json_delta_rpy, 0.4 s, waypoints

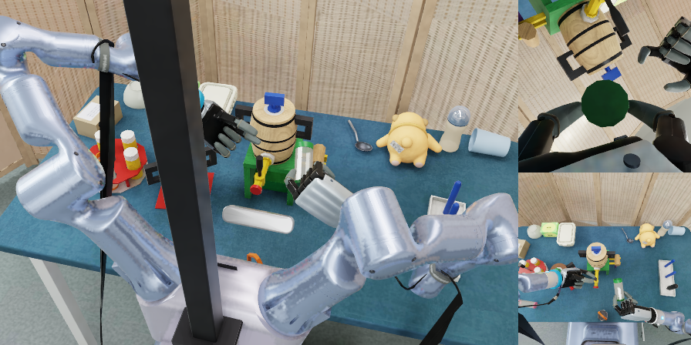R 280 -87 294, 87 48 -13, -36 79 50, 37, tips 3 70 132, 5 129 139, -7 87 84, -25 86 81, -44 91 80. L 342 31 318, -14 -99 -9, 50 0 -87, 49, tips -1 59 137, 1 129 145, 11 83 87, 29 84 82, 48 90 80. Camera -438 -171 1050, 67 17 -72, 24 -97 0

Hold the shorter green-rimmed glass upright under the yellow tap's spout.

{"right": {"position": {"x": 0.6, "y": 0.0, "z": 0.8}, "rotation": {"roll": 0.0, "pitch": -0.3, "yaw": -0.1}, "grip": 0.24, "thumb": {"thumb_x": 0.0, "thumb_y": -0.1, "thumb_z": 0.0}, "index": {"index_x": 0.0, "index_y": -0.2, "index_z": 0.0}}, "left": {"position": {"x": -17.2, "y": -65.6, "z": 4.7}, "rotation": {"roll": 6.9, "pitch": 6.1, "yaw": -1.2}, "grip": 0.57}}
